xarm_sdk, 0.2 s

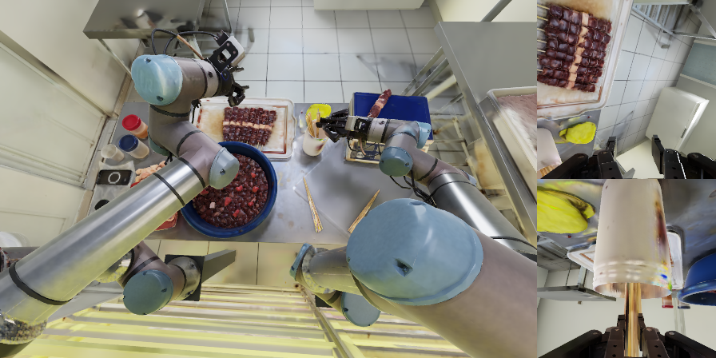R 584 -219 207, 39 84 -38, -91 41 -4, 16. L 622 56 368, 69 -34 -64, 73 26 64, 44. Camera 166 -49 812, 30 3 -95, 4 -100 -2
right.set_servo_cartesian([584.2, -219.3, 207.1, -173.9, 67.4, -108.6])
right.set_gripper_position(158)
left.set_servo_cartesian([621.7, 55.9, 368.1, 135.3, 25.2, 87.0])
left.set_gripper_position(429)

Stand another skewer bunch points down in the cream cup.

right.set_servo_cartesian([583.9, -221.3, 209.1, -173.8, 67.5, -108.4])
right.set_gripper_position(283)
left.set_servo_cartesian([621.5, 55.9, 367.9, 135.3, 25.2, 87.0])
left.set_gripper_position(422)
